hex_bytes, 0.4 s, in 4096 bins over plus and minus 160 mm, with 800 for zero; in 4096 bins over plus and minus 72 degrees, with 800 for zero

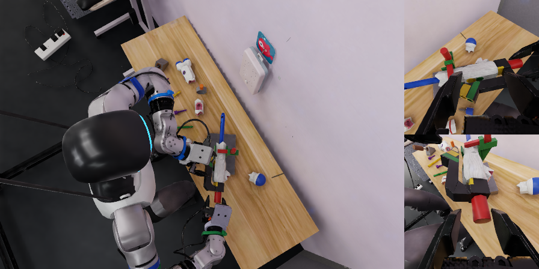R 44 965 53, 5 49 87, 97 18 -16, 44. L 28 892 155, 74 64 -22, -30 1 -95, 60. Camera 1067, 0 96 27, 100 0 0

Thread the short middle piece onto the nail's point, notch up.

7D580180164886F40C7218008008008008008003E1
